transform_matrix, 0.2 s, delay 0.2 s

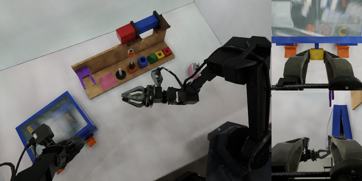R 352 -51 150, 52 85 0, -3 2 -100, 45. L 292 222 84, 17 3 -98, 17 -99 0, 28. Camera 153 15 763, 31 -17 -94, -51 -86 -1
right matrix: 0.853 -0.033 0.521 0.352 -0.521 0.020 0.853 -0.051 -0.038 -0.999 0.000 0.150; gripper: 0.045
left matrix: 0.969 0.172 0.175 0.292 0.169 -0.985 0.033 0.222 0.178 -0.002 -0.984 0.084; gripper: 0.028

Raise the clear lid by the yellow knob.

right matrix: 0.853 -0.032 0.520 0.352 -0.520 0.021 0.854 -0.051 -0.038 -0.999 0.001 0.150; gripper: 0.044
left matrix: 0.959 0.173 0.223 0.300 0.169 -0.985 0.038 0.223 0.226 0.002 -0.974 0.111; gripper: 0.000
